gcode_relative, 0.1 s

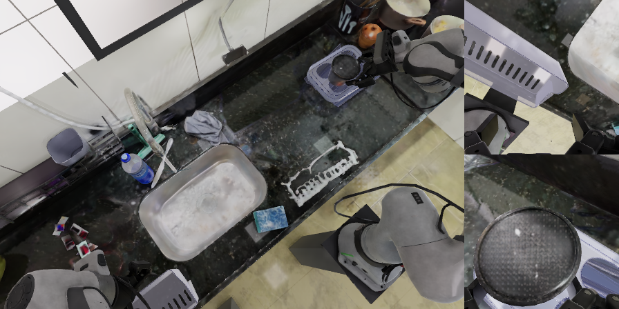R 485 -691 120, 54 39 -75, 58 -81 -1, 88. L 300 291 208, -29 -20 -94, 57 -82 0, 88. Camera 254 44 1027, 25 -19 -95, -61 -80 0

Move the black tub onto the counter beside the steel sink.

T1 G91 G1 X1.5 Y1.0 Z-0.4
